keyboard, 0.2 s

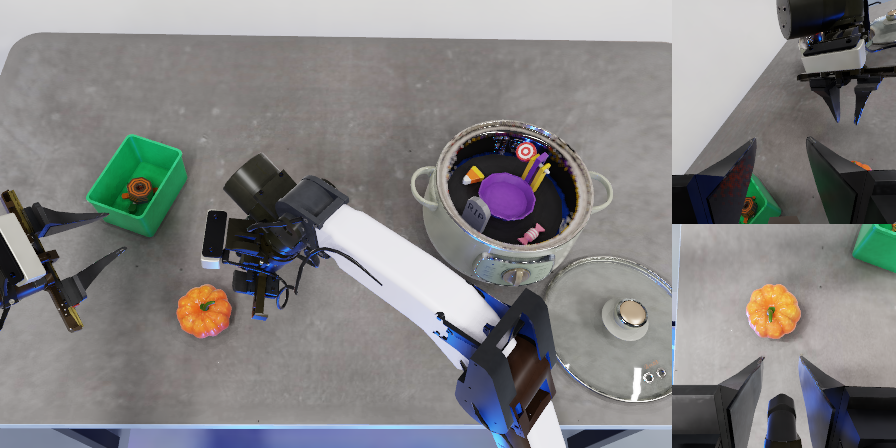R -116 764 339, -44 90 2, 3 -1 100, 28. L -257 628 329, 70 35 62, 46 44 -77, 42. Camera 904, 1 88 48, 100 -1 0

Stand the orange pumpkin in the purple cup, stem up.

R> a11 f6 s4 q1 l1 x1
